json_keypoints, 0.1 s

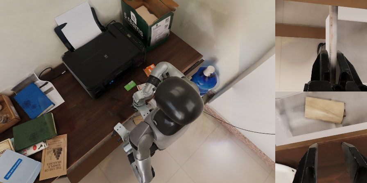R 152 29 40, -2 0 -100, 11 99 0, 33. L 108 171 -65, 46 -2 -89, 14 -99 9, 6. Camera -69 200 896, 34 -25 -91, -58 -81 0
{"right": {"points": [154.3, 28.8, 160.2, 149.3, 2.4, 40.3, 154.8, 54.7, 40.1]}, "left": {"points": [53.2, 173.3, 41.3, 110.1, 157.9, -64.0, 106.4, 183.9, -66.5]}}

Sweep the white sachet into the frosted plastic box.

{"right": {"points": [171.1, 17.0, 158.6, 169.5, -9.0, 38.6, 178.4, 42.6, 38.7]}, "left": {"points": [53.2, 173.3, 41.4, 109.7, 160.9, -64.2, 106.9, 180.7, -66.2]}}
